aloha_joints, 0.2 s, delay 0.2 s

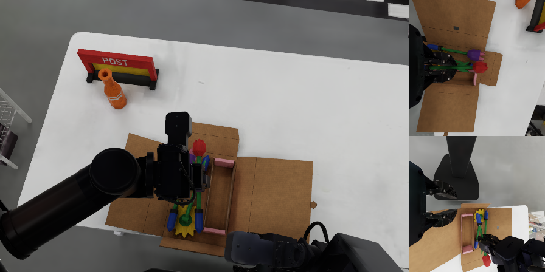R joints -14 -45 65 -146 14 77 44, 187 -47 131, 2 41 -91, 100 -4 0, 34. L joints -24 36 -50 -106 116 32 71, 347 66 93, 17 -20 -97, 9 -97 22, 10. Camera 141 28 926, 37 4 -93, 12 -99 0
[-0.410, 0.631, -0.875, -1.858, 2.023, 0.560, 1.240, 0.10, -0.239, -0.792, 1.132, -2.555, 0.247, 1.347, 0.768, 0.35]

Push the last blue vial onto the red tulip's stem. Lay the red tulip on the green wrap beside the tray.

[-0.518, 0.569, -0.931, -1.634, 2.130, 0.713, 1.244, 0.00, -0.239, -0.792, 1.132, -2.557, 0.247, 1.347, 0.767, 0.35]
